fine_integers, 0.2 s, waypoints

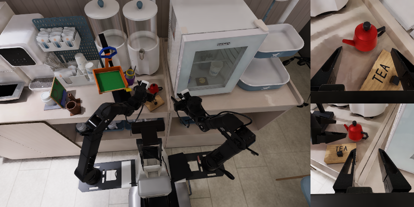R 335 -166 143, 86 41 -29, 42 -91 -3, 36. L 431 -24 84, 76 -44 -47, -50 -87 0, 79. Camera -162 -17 917, 51 -4 -86, -10 -100 -2
33544,-16633,14322,-22769,-4775,-16714,3615,43099,-2419,8442,23963,-6408,14443,7934

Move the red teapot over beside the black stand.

32722,-18116,13612,-23041,-4701,-16654,3764,44147,-3084,8737,23919,-6387,14495,8000
